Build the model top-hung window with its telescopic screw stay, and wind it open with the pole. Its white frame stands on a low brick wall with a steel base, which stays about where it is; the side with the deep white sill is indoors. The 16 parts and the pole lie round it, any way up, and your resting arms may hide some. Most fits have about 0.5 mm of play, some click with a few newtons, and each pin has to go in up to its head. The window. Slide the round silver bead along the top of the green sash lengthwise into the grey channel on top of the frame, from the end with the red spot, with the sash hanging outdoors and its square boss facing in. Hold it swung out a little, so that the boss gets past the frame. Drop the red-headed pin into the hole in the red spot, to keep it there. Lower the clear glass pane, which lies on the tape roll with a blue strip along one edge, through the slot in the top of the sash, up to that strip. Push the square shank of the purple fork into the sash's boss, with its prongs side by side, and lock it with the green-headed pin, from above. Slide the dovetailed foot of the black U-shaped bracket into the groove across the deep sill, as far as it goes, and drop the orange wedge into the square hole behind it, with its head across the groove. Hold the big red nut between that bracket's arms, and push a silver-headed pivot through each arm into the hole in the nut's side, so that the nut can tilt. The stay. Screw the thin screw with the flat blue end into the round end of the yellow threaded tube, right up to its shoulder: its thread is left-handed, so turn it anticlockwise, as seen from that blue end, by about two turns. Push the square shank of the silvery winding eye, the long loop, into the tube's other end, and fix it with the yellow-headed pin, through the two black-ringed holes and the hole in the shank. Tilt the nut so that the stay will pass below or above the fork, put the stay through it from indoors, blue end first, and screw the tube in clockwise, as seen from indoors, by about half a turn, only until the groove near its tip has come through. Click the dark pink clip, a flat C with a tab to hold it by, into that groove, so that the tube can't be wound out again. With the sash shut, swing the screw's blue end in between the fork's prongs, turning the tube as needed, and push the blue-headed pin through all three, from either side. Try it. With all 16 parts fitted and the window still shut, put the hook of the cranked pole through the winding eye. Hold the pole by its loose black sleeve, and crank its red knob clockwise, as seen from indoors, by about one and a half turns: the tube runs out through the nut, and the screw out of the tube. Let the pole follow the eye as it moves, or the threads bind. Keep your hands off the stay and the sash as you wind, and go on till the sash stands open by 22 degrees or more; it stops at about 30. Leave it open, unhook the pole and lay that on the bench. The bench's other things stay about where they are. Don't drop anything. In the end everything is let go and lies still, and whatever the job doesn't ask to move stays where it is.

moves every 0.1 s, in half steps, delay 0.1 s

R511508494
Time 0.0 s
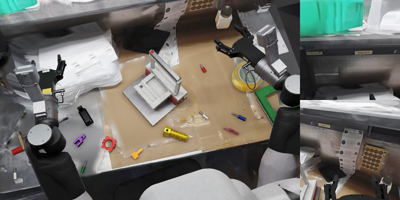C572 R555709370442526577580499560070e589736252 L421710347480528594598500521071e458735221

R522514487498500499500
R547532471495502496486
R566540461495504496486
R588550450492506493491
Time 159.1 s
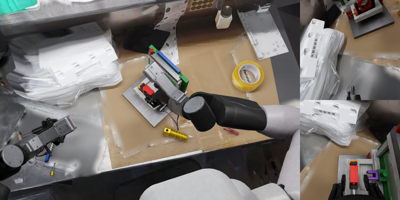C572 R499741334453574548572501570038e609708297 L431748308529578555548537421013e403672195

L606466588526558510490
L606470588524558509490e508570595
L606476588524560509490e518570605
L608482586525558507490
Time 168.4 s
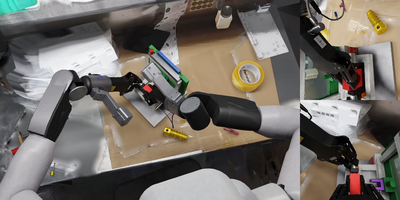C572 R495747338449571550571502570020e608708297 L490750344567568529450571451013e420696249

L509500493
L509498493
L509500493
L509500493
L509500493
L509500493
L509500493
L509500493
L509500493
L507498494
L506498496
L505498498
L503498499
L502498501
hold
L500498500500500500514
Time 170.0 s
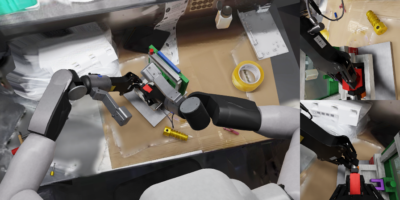C572 R495747338449571549571502570020e608708297 L490750344568568529450571451013e420696249

L500498500500500500510
L500498500500500500508
L495502502
L495502502
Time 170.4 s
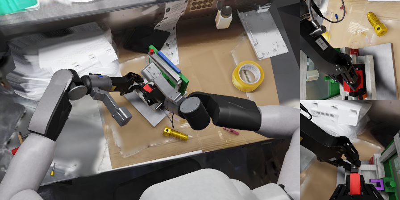C572 R495747338449571550572502570020e608708297 L491750343568567528450571451022e420696249

L495502502
L491496501
L485492499
L475478493
L466468489
R498498499500500500514 L452462492503498503500
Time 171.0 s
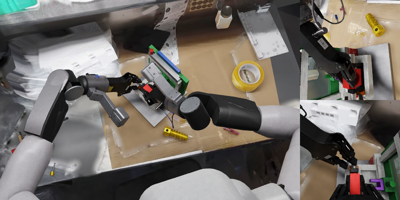C572 R495747338449571550572502570020e608708297 L488747342568568528450571451022e418695248

R498498499500500500509 L444464496507496505500
R502494494500500500507 L437462497508496507500
R504486489 L433460496508496507500
R512472481 L449466498507496505500
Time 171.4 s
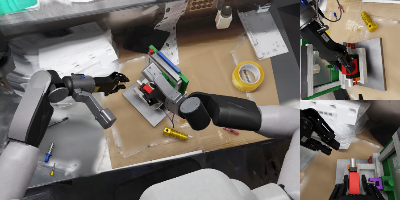C572 R496747338451571550572501569028e609708297 L477740340565569531448571452022e413691243

R517462477 L464478499505496504500
R521460467499494497500 L485490501
R524464460495490492500 L493494502
R530470449488484480522
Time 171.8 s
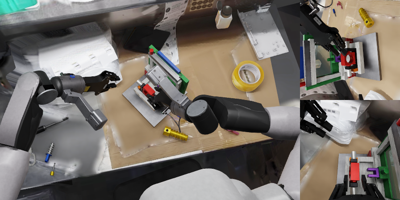C572 R501743332452574547570501571028e612705297 L471737340563569534447571453022e410688240

R536476441485478473522
R534492440481472467514 L497498503
R533510442478468462500 L497498501
R530542445476464457500e463440558
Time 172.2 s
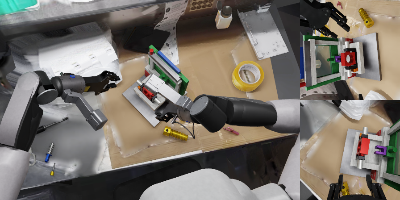C572 R510743318465590527557498582049e611700301 L471737340563569534447571454022e410688240

R528566444474462451500e446426569
R521572463479470460500
R508568479487478472500
R500554483491486484500e460490521
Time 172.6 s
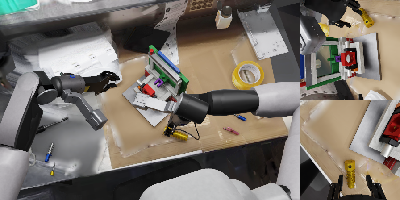C572 R515756308490599505536499593049e602691311 L471736340563569534447571454022e410688239

R496538488495492492500e472482517
R497512501
R496500499
R494496498
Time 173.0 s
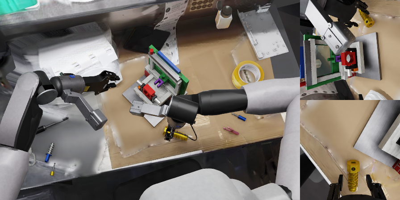C572 R516763307496600501532500595049e597689313 L471736340563569535447571453022e410688239

R494496498
R494496498
R494496498
R494496498
R494496498
R494496498
R496498499
hold
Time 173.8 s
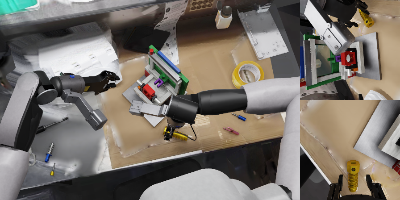C572 R516763307496600501532500595049e597689314 L471736340563569535447571453022e410688239

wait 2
R499504497
R499508497
R499522497e491490507
R499530497e488488508
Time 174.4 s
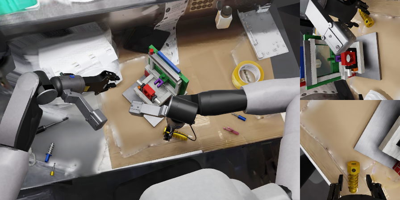C572 R515764306495600501532501595049e597690313 L471736340563569535447571453022e410688239

R501532503501500496500
R500530500
R501524498
R501520496e492482510
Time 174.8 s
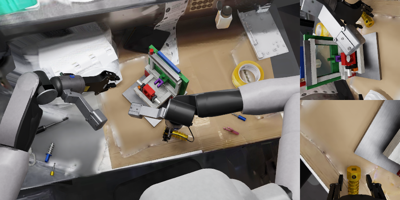C572 R515770307496600502531499595049e595689314 L471736340563569535447571453022e410688239

R501518498e489472513
R502512505
R502508505
R502510501
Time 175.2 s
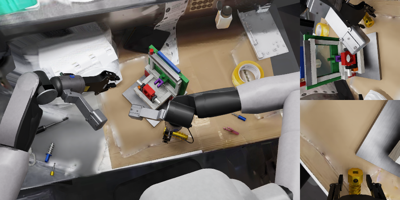C572 R515773306496600501531500595049e594686316 L471736340563569535447571453022e410688239

R500514500e488478510
R501512498e487470512
R502504507
R502504505
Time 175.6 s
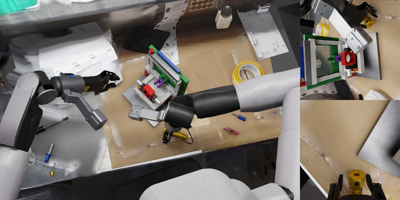C572 R515775306496600501532500595049e592684317 L471736340563569535447571453022e410688239

R502504501500500500460
R502502501500500500460e494488504
R502502501500500500463e494488504
R502502501501500498469
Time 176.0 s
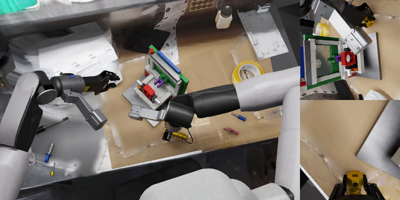C572 R514775306496600501532500595032e592683317 L471736340563569535447571453022e410688239

R502502501501500498469
R502502501501500498469
hold
hold
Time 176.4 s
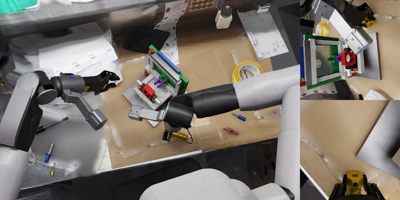C572 R514775306496600501531500595032e591682318 L471736340563569535447571453022e410688239

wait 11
R502498501 L495496485501502498500
R502494501 L492492469501504498500
R502484501 L472494438502506501500
R500474500e497464507 L456498413501506503500
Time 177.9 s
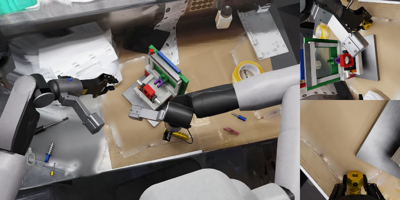C572 R515775306497600501532500595032e591681318 L469735335564569534447572455022e408687235

R487454501498502512490e513456505 L438508404500504506500
R473434504497506520490 L437514403499502508500
R447412510492514531490 L434526415495492490500
R424398509488520543490 L432534425494484472500
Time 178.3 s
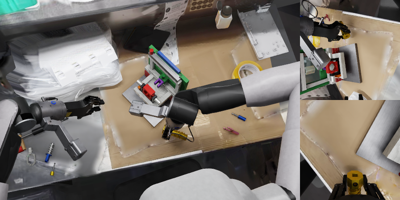C572 R512766306488599498535506594032e595675318 L458737317563570533444571456022e403683218

R407396514488522549490 L419546420488472459500
R401400513488522549490 L411546413483466450500
R395408511488522547490 L408548411480460447500
R395412507487520546490 L411548413478456446500
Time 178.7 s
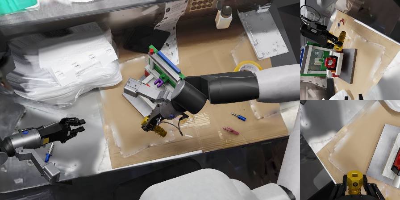C572 R496748308460592495543524587032e601673316 L446742304575553540472579446022e402681204

R393416506485520546490 L426544425477460453500
R390418507487520546490 L441538437478466462500
R388420506487518544490e470548501 L452530447479468464500
R389422505485518544490e459556501 L453530450478464468500
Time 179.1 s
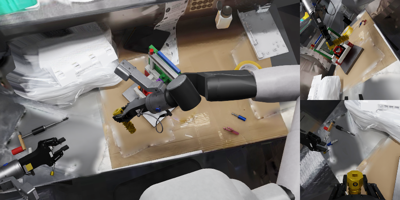C572 R471730311429571496544549575032e598677316 L430748289575532558521572433022e403680195

R432452500490510526490 L471524463488484480500
R434452498493510525490 L466526459487478473500e533560446
R407432507491514535490 L451524455483462459500e529544447
R390418503489514539490 L433544434473442449500e522512448
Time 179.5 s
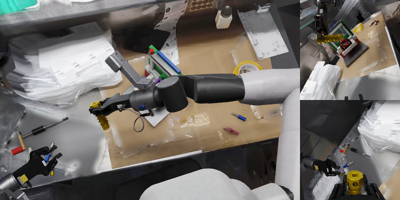C572 R454718313415553500539563567032e591685317 L423751284570526567543559432022e405681189

R392420503489514534490 L431558424465438452500
R406426500491512529490e426542493 L449562438464446460500
R421434500493508525490e433538489 L459556456466448466500
R447454499494506517490 L475556471472454472500
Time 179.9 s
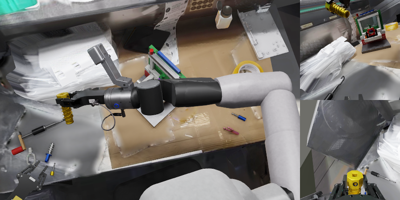C572 R435704314406533506531574559032e578691317 L410760274544523587583526451022e407680183

R463466501496504511490 L483554483476462478500
R482478502 L493542495484474485500
R494486500 L499530504490484492500
R498490499 L500514504495492496500
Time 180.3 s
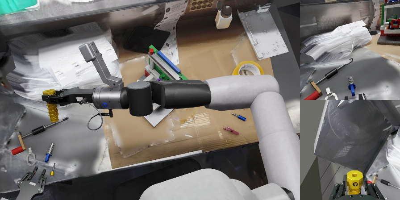C572 R429699315404528508528578556032e571693316 L406769271526532591595509470022e407677182

R498490499 L502504501
R498490499 Le505504493
R498492499
R498492499
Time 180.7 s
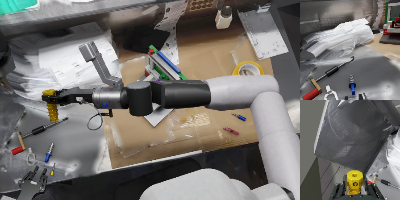C572 R428699315404528508528578556032e571693316 L406770272524533591596507472022e408678181

R500494500
R500494500
R500494500
R500494500
R500494500
R501496498
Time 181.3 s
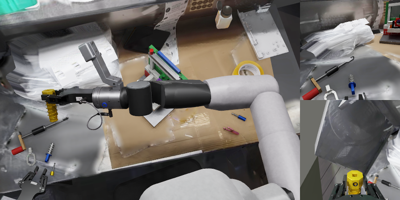C572 R428699315404528508527578556032e571693316 L406771271524533591596507472022e408678181

hold
hold
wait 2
L500502504
L503502510498498499500
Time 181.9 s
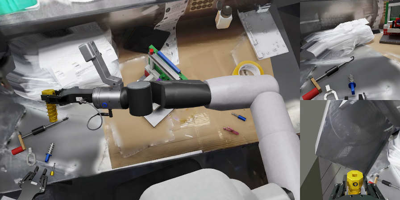C572 R428698314404527508527578556032e571693316 L406771271524533591596507472022e408678181

L503504520497496497500
L504504529498494495500
L504504534498494493500
L505504532498494495500
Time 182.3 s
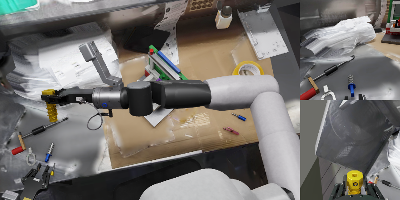C572 R428698314404527508527578556032e571693316 L407773275523535591597503475022e408680181

L503500525
L503500520
L499502519
L497502518
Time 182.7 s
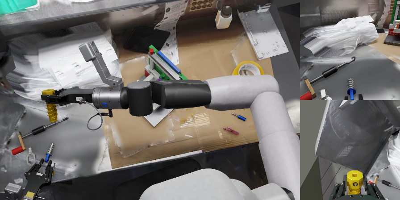C572 R428698314404527508527578556032e571693316 L409774279522536591597501476022e409682181

L498500512
L498500512
L499502515
L498502512
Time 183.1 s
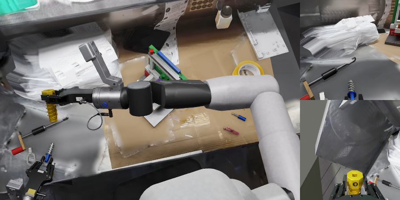C572 R428698314404527508527578556032e571693316 L409775281522536591597501476022e409684181

L496500509
L496500505500498500478
L497498503501498498478
L497498503503498499488
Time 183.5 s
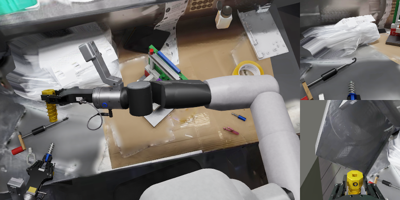C572 R428698314404527508527578556032e571693316 L409775283521535591597501477010e410685181

L497498501502500501493
L495498502499500502493
L495498502499500502493
L495498502
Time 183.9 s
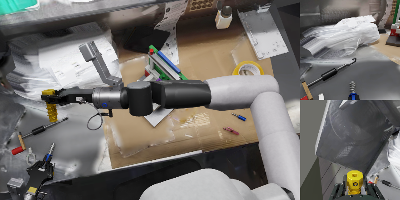C572 R428698314404527508527578556032e571693316 L409775283521535591597501477008e410685181

L497498503
L497498503
L495498502
L495498502
L497498503
L497498501
L496498500
L497498501
L497498501
L497498501
L497498501
L497498501
L497494501
L497492501
L498484499
L498478499
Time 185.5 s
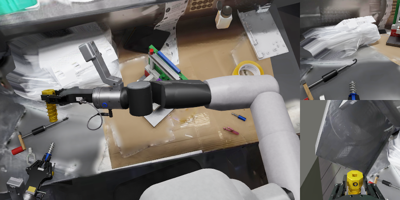C572 R428698314404527508527578556032e571693316 L409774283521535591597501477008e409684181

L504456500507502492493
L510440497514504486493
L527418491526506476493
L542400486538506467493
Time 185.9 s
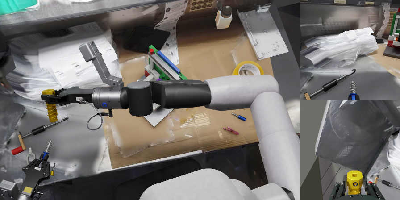C572 R428698314404527508527578556032e571693316 L410763283525525594597496476008e408679181

L556396483547498471493
L564396484554488476493
L565412486544482485493
L554426493535478492493e569560419
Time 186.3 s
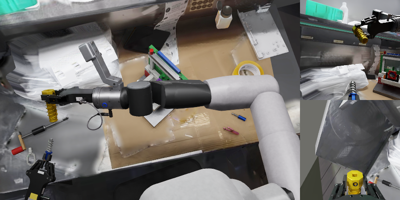C572 R428698314404527508527578556032e571693316 L422741281523488596596488475008e410682178

L533436498527472497493
L527446502521470502493
L525442512515470506493
L521440519510468506493e623562429
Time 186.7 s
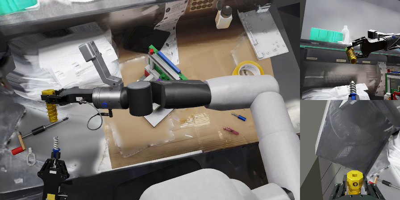C572 R428698314404527508527578556032e571693316 L430729281507471595599492490008e424692165

L512440526508472507493e620560445
L499444530506472507493
L497460525503484503493
L498472516504492501493
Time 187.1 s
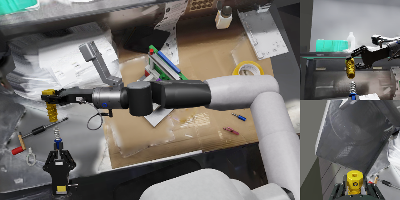C572 R428698314404527508527578556032e571693316 L433719287492467594600498507008e443702156

L499488508
L499496504
hold
hold
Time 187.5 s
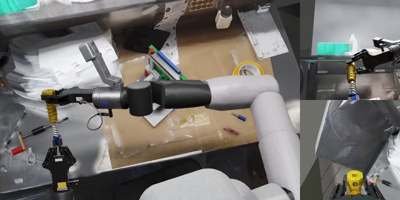C572 R428698314404527508527578556032e571693316 L433716288490466594600499510008e445704156

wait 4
L498500499499498497493
L499500497497496497493
L499496502
L500492506
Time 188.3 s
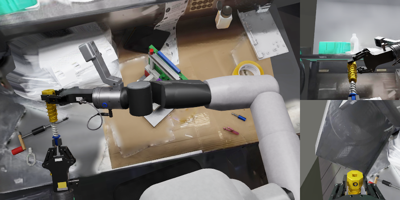C572 R428698314404527508527578556032e571693316 L433717288488468594599497511008e446704156

L498490510
L498488510
L499490508
L499492508
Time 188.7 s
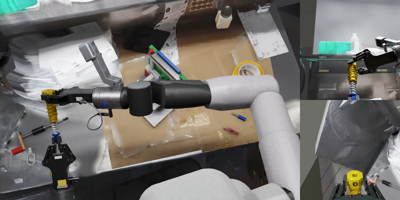C572 R428698314404527508527578556032e571693316 L433715290488468594599497512008e445704156

L500494506
L499494504
L499494502
L499496502
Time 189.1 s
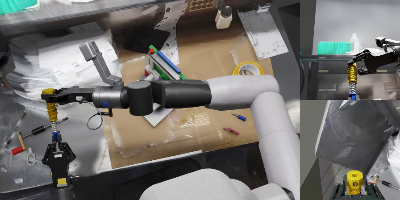C572 R428698315404527508527578556032e571693316 L433715291488468594599497512008e445704157

L497496501
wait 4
L498498499501510485493
L500498500500520472493
L502500501502534456493
L502500501505544442493
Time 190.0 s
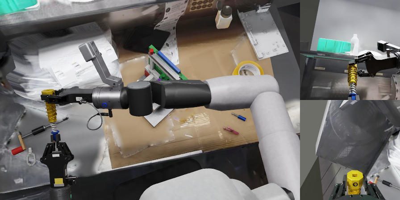C572 R428698314404527508527578556032e571693316 L432714291491468594599487505008e440701158

L502502501507548436493
L501502503509552431493
L501500503510554424493e494514515
L500496500512554423493e508530512
